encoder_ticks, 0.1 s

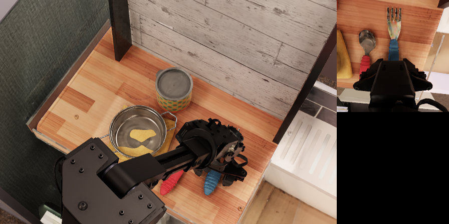R joints -14 16 32 1 42 -24, 280 -77 20, 2 0 -100, 16 -99 0, 37. Camera 26 -142 835, 35 21 -91, 53 -85 0
1891,2233,2408,2055,2523,1771,37

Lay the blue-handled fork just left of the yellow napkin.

1889,2249,2404,2059,2522,1767,38
